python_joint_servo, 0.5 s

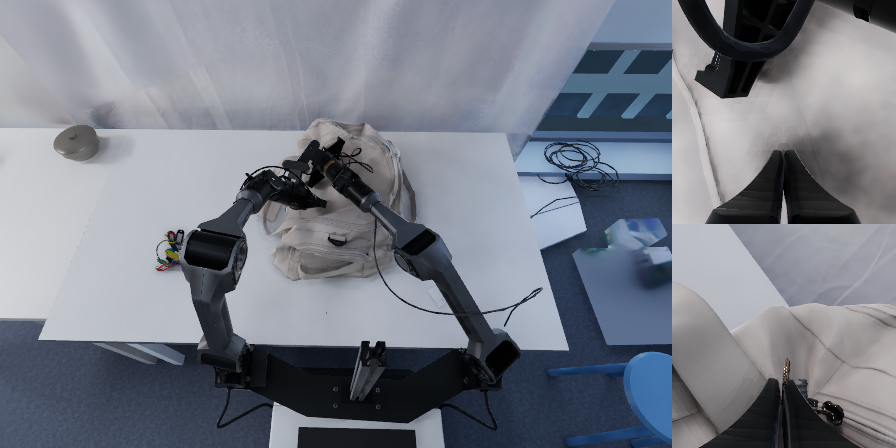R joints 40 151 -137 -28 22 -4, 576 119 116, 80 40 -46, 60 -59 54, 2. L joints -12 107 -72 -42 39 39, 419 125 97, 35 -44 -83, -42 -86 28, 0. Camera -148 43 945, 51 1 -86, 1 -100 -1
right.servo_j([0.698, 2.630, -2.393, -0.494, 0.386, -0.063])
right.gripper.move(0.002)
left.servo_j([-0.212, 1.862, -1.256, -0.727, 0.676, 0.679])
left.gripper.move(0.000)

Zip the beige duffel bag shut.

right.servo_j([0.696, 2.630, -2.401, -0.464, 0.403, -0.086])
right.gripper.move(0.016)
left.servo_j([-0.218, 1.884, -1.249, -0.708, 0.698, 0.679])
